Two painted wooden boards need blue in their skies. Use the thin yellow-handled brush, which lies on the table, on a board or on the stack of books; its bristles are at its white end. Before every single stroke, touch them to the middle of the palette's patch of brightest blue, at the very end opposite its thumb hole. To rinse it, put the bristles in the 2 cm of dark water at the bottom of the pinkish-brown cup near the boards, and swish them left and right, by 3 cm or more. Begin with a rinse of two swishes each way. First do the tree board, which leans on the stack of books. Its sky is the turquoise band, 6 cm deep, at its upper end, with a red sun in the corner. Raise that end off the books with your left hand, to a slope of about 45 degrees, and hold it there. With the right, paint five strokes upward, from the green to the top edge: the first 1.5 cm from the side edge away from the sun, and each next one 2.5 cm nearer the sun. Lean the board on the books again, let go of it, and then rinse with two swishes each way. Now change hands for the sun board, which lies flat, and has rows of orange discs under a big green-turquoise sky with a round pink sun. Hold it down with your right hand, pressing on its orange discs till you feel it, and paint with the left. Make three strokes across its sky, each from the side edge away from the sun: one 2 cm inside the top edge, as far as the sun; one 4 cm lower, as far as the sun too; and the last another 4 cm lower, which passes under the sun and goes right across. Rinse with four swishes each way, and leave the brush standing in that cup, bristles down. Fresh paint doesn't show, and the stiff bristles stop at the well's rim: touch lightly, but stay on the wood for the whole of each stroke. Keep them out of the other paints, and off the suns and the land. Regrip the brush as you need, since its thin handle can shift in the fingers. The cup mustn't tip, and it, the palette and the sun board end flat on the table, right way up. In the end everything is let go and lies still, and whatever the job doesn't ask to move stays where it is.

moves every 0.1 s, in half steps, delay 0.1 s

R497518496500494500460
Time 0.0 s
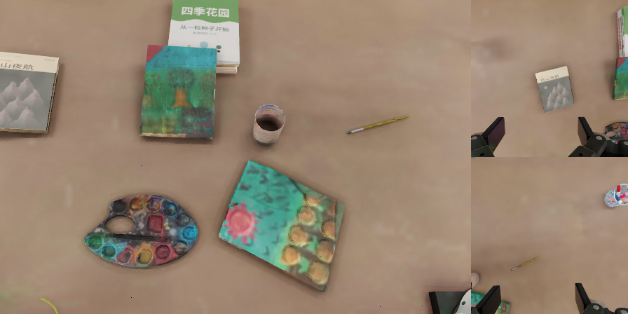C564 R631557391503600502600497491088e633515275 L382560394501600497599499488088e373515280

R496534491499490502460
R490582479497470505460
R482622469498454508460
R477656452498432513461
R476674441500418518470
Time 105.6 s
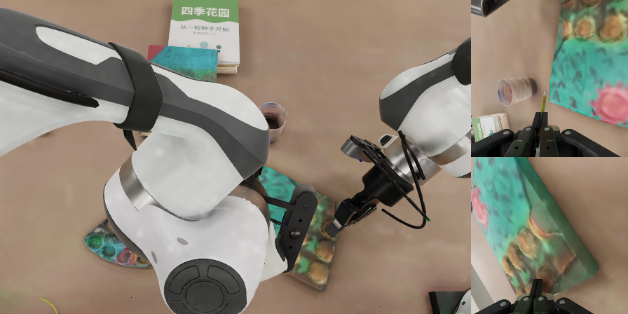C564 R561677293445571455568569525000e616521285 L520651312520577561477564427004e417526266

R497514505 L495492497
R497514505 L495498497
R497514505 L493502496
R497514505 L492504498
R497514505 L492504498
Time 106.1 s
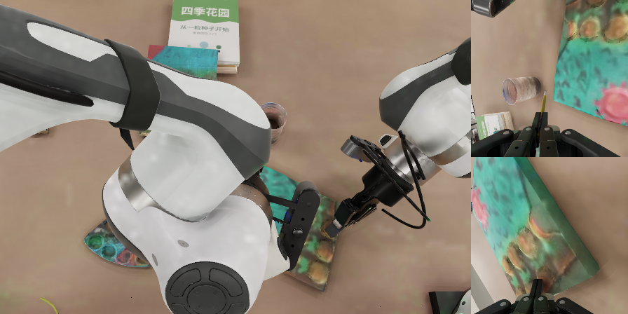C564 R561677293445571455568569525000e616521285 L520650312519576562477565427004e416525266

R497514505 L494502499
R497514505 L496502500
R497514505 L498500499
R497514505
R497514505
R497514505
R497514505
R497514505
R497514505
R497514505 L496516491498502499496
R497514505 L494532481496502498496
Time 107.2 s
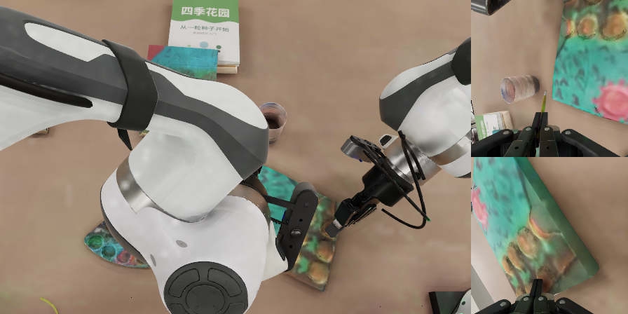C564 R561677293445571455568569525000e616521285 L519650312519577562477564427004e416525265

R497514505 L490544475
R497514505 L494552472
R497514505 L497536474497502496496
R497514505 L498520477496502494496
R497514505 L496510473496502494496
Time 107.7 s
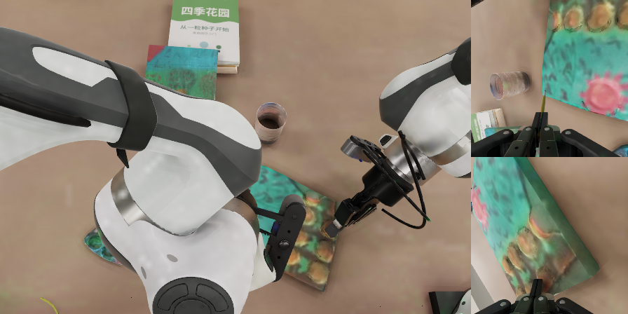C564 R561677293445571455568569525000e616521285 L516654309518577561475564427004e416525265

R497514505 L490508466496502496496
R497514505 L486508457496502496496
R497514505 L483506453
R497514505 L483508453
R497514505 L483508453
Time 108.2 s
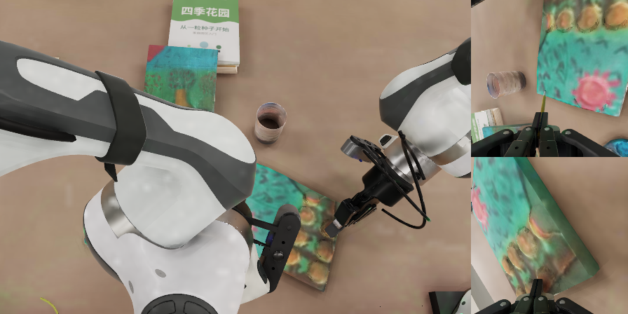C564 R561677293445571455568569525000e616521285 L514654305518577561475563427004e415524264

R497514505 L482506455
R497514505 L480506456
R497514505 L480506456
R497514505 L480506456
R497514505 L480504456
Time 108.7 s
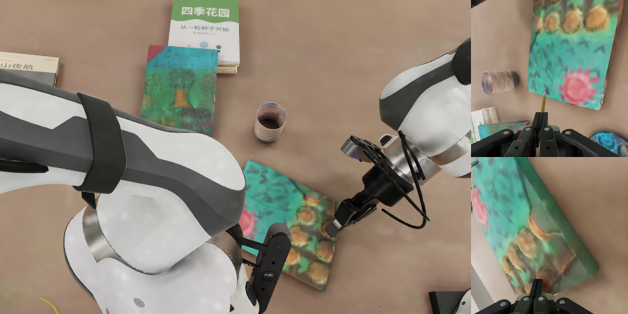C564 R561677293445571455568569525000e616521285 L511654298520578560475563426004e412522261

R497514505 L480504456
R497514505 L481506457
R497514505 L481506457
R497514505 L487506464
R497514505 L489506470
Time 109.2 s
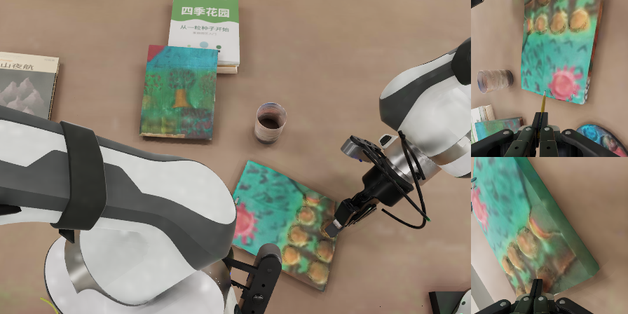C564 R561677293445571455568569525000e616521285 L507654292520578560474563427004e410521259

R497514505 L493490478
R497514505 L495474484
R497514505 L482438482495496497496
R497514505 L469406482491498500496
R497514505 L454398494470498505496
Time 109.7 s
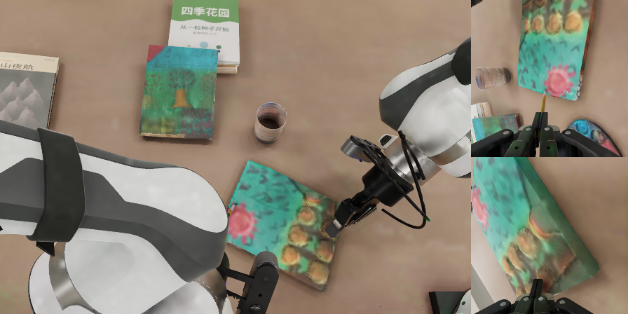C564 R561677293445571455568569525000e616521285 L505651288518579558476561424004e407519257

R497514505 L455414504469500504496
R497514505 L453426519457500505496
R497514505 L464448518460500504496
R497514505 L462466521450500506496
R497514505 L478480518458500503496
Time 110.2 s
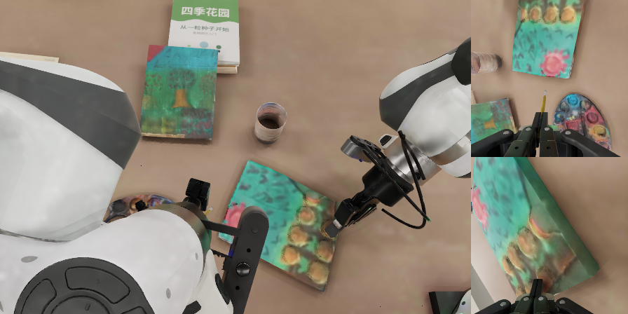C564 R561677293445571455568569525000e616521285 L497637288511591541475542413004e391513254

R497514505 L471486526447498507496
R497514505 L472516524452498507496
R497514505 L469540522455498509496
R497514505 L483548516472500506496
R497514505 L495552509487500504496
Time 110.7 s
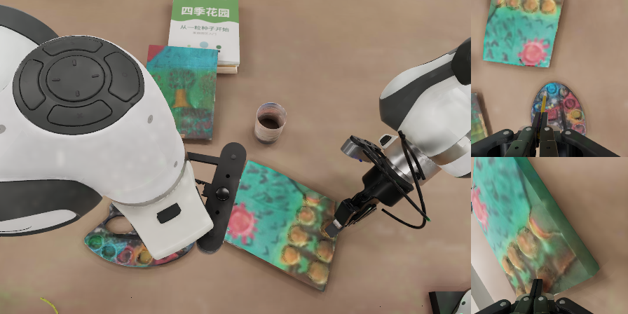C564 R561677293445571455568569525000e616521285 L489637292506600507476508403004e386512255

R497514505 L507538504494500504496
R497514505 L514524503
R497514505 L520512505
R497514505 L521506508
R497514505 L521504508
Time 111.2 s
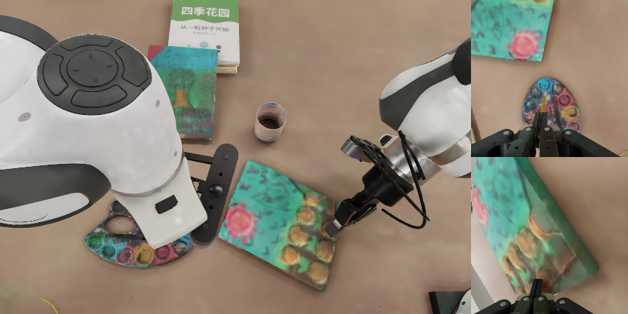C564 R561677293445571455568569525000e616521285 L486642291503600502476503403004e389512257

R497514505 L521504508
R497514505 L521506508
R497514505 L517506506
R497514505 L512504506
R497514505 L507502504
R497514505 L503500504
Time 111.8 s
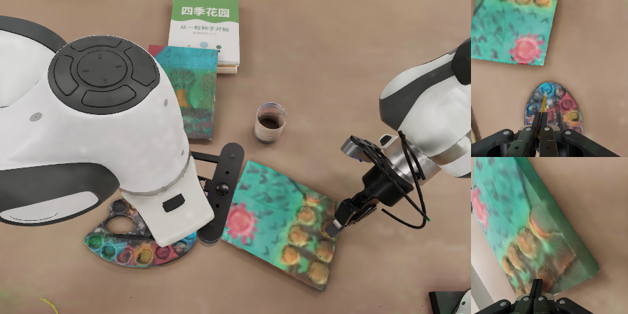C564 R561677293445571455568569525000e616521285 L488643292504600502476503403004e391513258

R497514505
R497514505
R497514505
R497514505 L496498498
R497514505 L496498498
R497514505 L496498498
R497514505
R497514505 L496498500
R497514505 L496498500
R497514505 L497512501
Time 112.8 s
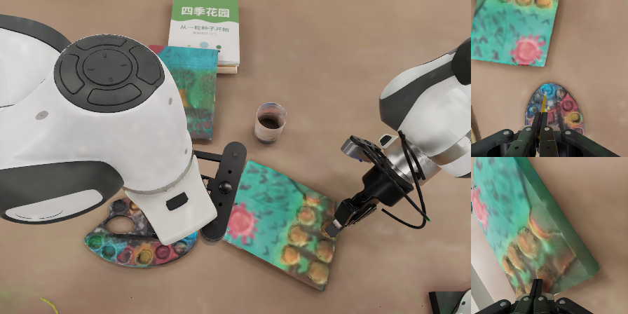C564 R561677293445571455568569525000e616521285 L489643293504600502476503403004e392513258

R497514505 L498528504
R497514505 L500538504
R497514505 L502544505
R497514505 L503542504
R497514505 L501538503
R497514505 L496528498
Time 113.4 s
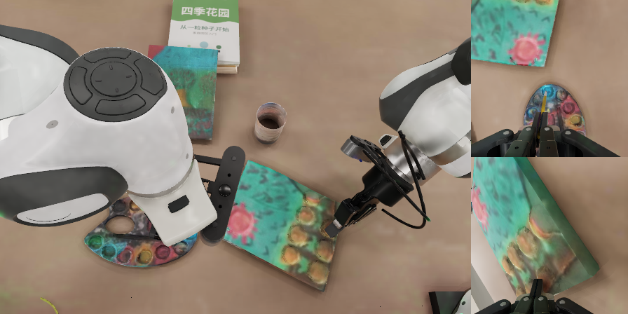C564 R561677293445571455568569525000e616521285 L489648293504600501477502403004e394514259

R497514505 L493518496
R497514505 L492514498
R497514505 L490514497
R497514505 L490514497
R497514505 L490514497
R497514505 L501488507
R497514505 L512464517
R497514505 L547446540515502496496
R497514505 L581430561527504496496
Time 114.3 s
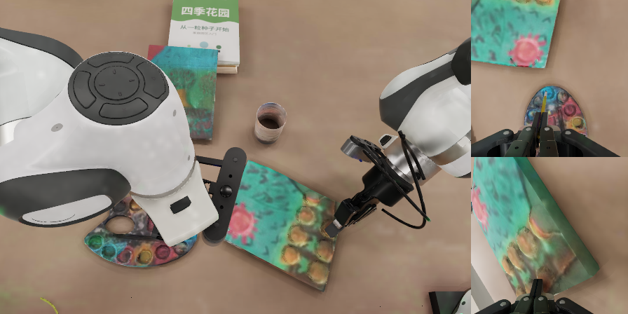C564 R561677293445571455568569525000e616521285 L491648294506600502476504403004e395514260

R497514505 L607444568545504491496
R497514505 L622468564556502488496
R497514505 L634504559563502487496
R497514505 L645532555566502484496
R497514505 L644548562559500485496
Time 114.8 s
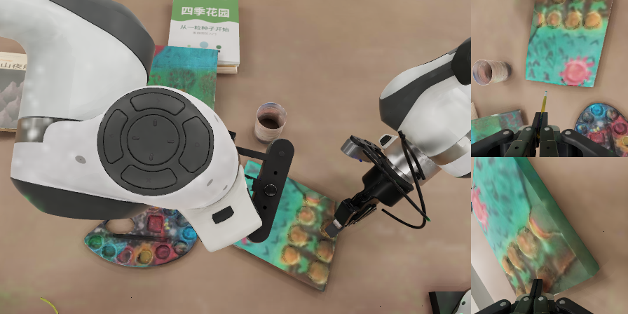C564 R561677293445571455568569525000e616521285 L508638306514593535473538411004e400517261

R497514505 L645554569552500486496
R497514505 L622556564536498491496
R497514505 L600554560525496495496
R497514505 L562536532515496496496
R497514505 L532516507513496497496
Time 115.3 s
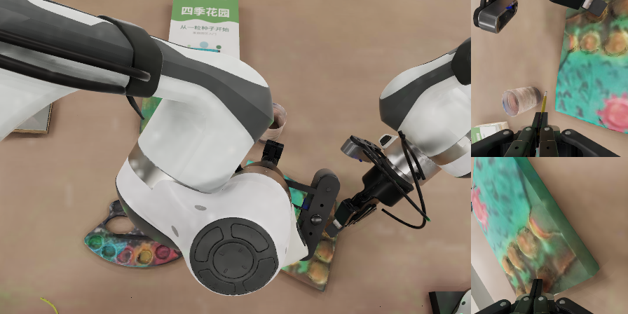C564 R561677293445571455568569525000e616521285 L527648314520580556474559424004e419527264

R497514505 L511500488510496498496
R497514505 L500488478509496500496
R497514505 L494486477507496499496
R497514505 L488486476507496499496
R497514505 L485486486507496499496
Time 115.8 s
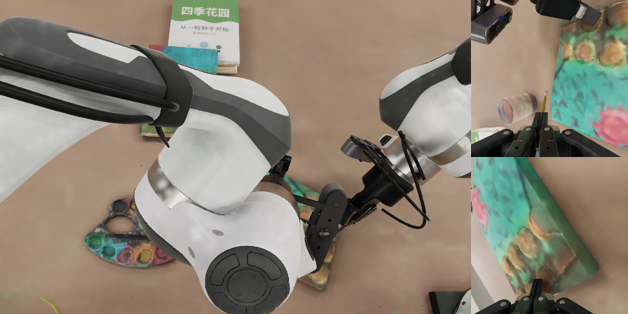C564 R561677293445571455568569525000e616521285 L530651310521579557475561425004e422529263

R497514505 L482486495506496501496
R497514505 L483484503506496501496
R497514505 L486484506506496501496
R497514505 L486484506506496501496
R497514505 L486484506506496501496
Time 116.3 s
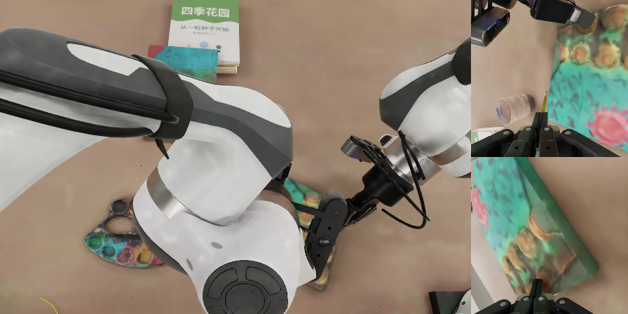C564 R561677293445571455568569525000e616521285 L530651308521579558475561425004e422529262

R497514505 L489486504504496500496
R497514505 L493490501
R497514505 L495494502
R497514505
R497514505
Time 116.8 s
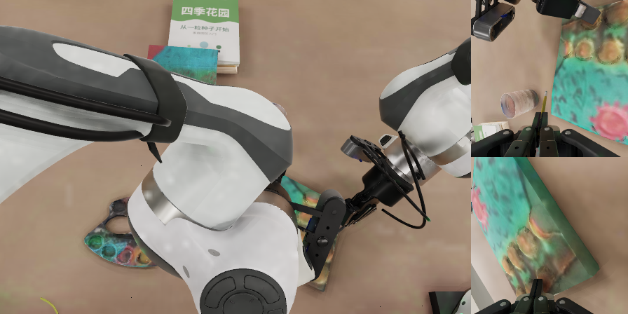C564 R561677293445571455568569525000e616521285 L528649309520578560476563426004e421528261

R497514505
R497514505 L503502499
R497514505 L504502500
R497514505 L505502498
R497514505 L504502500
R497514505 L504502500
R497514505 L504502500
R497514505 L504502500
R497514505 L505520487501502498496
R497514505 L505538473
R497514505 L497554470
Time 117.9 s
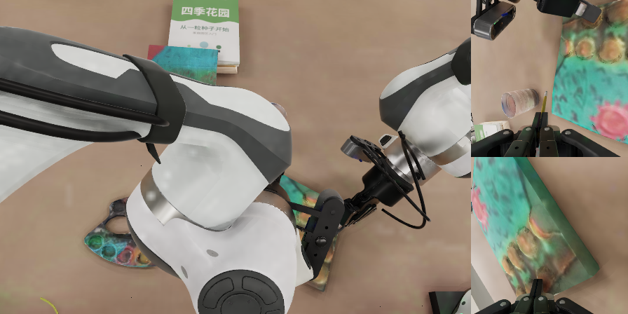C564 R561677293445571455568569525000e616521285 L528649308520577560476564426004e421528261

R497514505 L488562471
R497514505 L481544479
R497514505 L477520488
R497514505 L471508481
R497514505 L463506472
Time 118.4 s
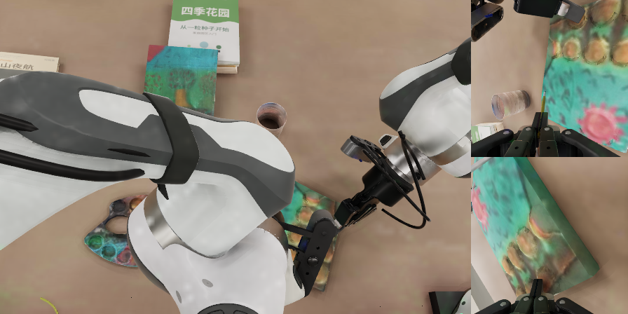C564 R561677293445571455568569525000e616521285 L527655304521576561476565428004e423529259

R497514505 L459504461
R497514505 L458502454
R497514505 L462504452
R497514505 L463504450
R497514505 L464504451
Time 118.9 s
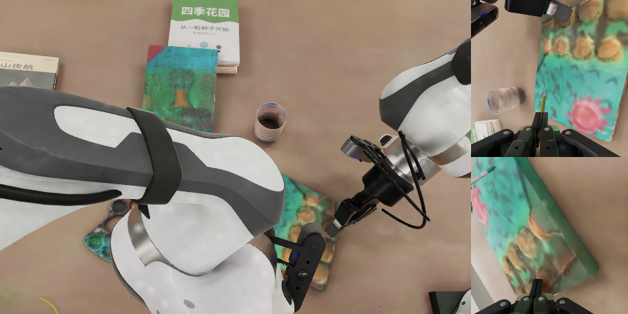C564 R561677293445571455568569525000e616521285 L523655299522577561476564427004e420527258

R497514505 L466504452
R497514505 L466504452
R497514505 L468504452
R497514505 L466504452
R497514505 L465504453
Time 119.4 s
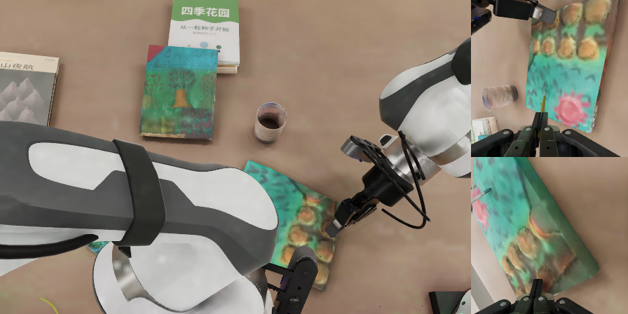C564 R561677293445571455568569525000e616521285 L520655291522576561476564427004e418525255

R497514505 L465506453
R497514505 L466506452
R497514505 L469506460
R497514505 L473506469
R497514505 L478488478
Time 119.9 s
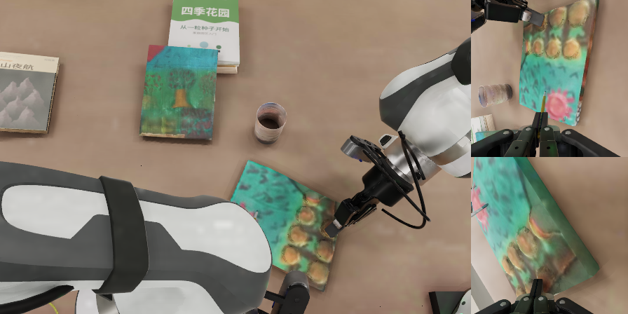C564 R561677293445571455568569525000e616521285 L517655284522576561476565428004e416524253

R497514505 L479470485
R497514505 L462436487494498504496
R497514505 L442404491489498504496
R497514505 L416394511465498511496
R497514505 L421412518463498511496
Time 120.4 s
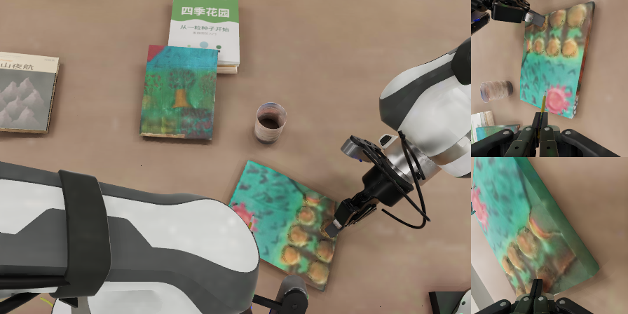C564 R561677293445571455568569525000e616521285 L513648281521579558477562425004e410520253

R497514505 L414422533450500510496
R497514505 L430446527456502507496
R497514505 L428464531445502510496
R497514505 L446480522456502507496
R497514505 L439484532442502509496
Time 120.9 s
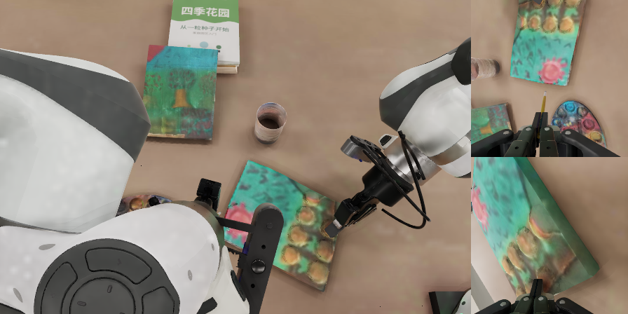C564 R561677293445571455568569525000e616521285 L500636287511593534477536410004e392513254

R497514505 L439514532446500509496
R497514505 L435538530451500509496
R497514505 L452546520468502506496
R497514505 L471546503483504503496
R497514505 L492532494491504500496
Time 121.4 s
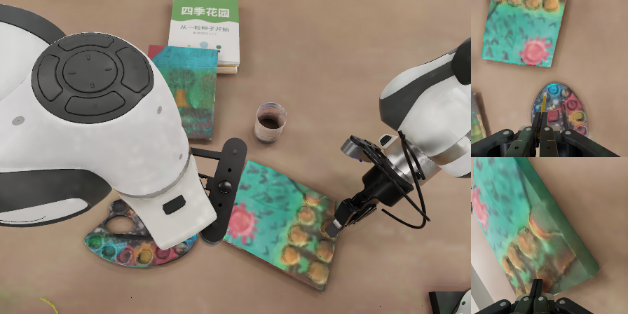C564 R561677293445571455568569525000e616521285 L490639293506600507478508403004e388512257

R497514505 L505520494495504497496
R497514505 L511510496
R497514505 L513504497
R497514505 L513502497
R497514505 L513502497
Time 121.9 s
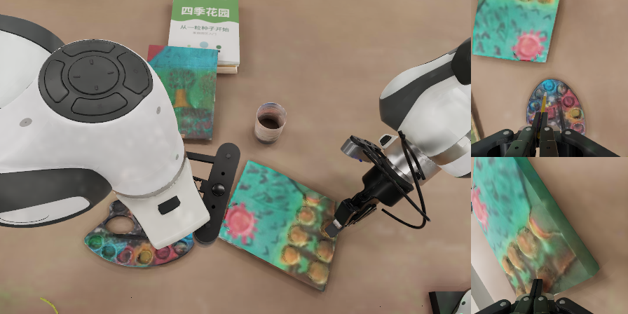C564 R561677293445571455568569525000e616521285 L487642293504600504477505403004e389512257

R497514505 L510504498
R497514505 L506504501
R497514505 L504504502
R497514505
R497514505
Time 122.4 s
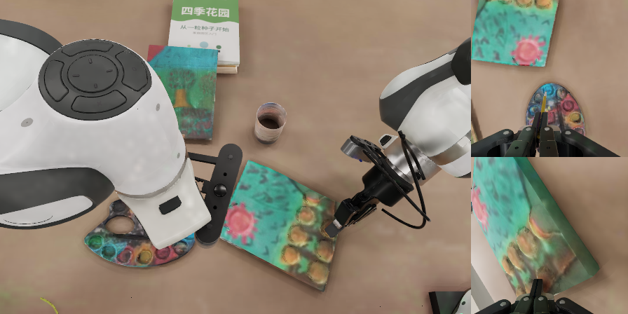C564 R561677293445571455568569525000e616521285 L489643292506600503476505403004e390513257

R497514505
R497514505
R497514505
R497514505
R497514505 L504512497499500502496
R497514505 L507528495
R497514505 L510536494
